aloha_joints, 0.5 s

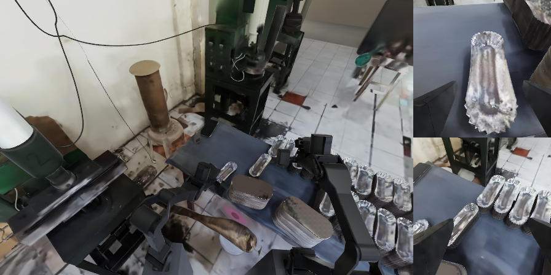R joints -1 69 75 -44 1 1, 352 -265 283, 78 -1 -63, -2 -100 -1, 86. L joints -27 94 39 20 11 8, 363 38 67, 63 -54 -55, -65 -76 0, 76. Camera -128 68 871, 69 4 -72, 6 -100 -1
[-0.470, 1.641, 0.686, 0.357, 0.198, 0.133, 0.88, -0.009, 1.213, 1.305, -0.768, 0.011, 0.012, 1.00]

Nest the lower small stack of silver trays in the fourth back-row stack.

[-0.475, 1.725, 0.668, 0.460, 0.193, 0.131, 0.88, -0.009, 1.213, 1.305, -0.768, 0.011, 0.012, 1.00]
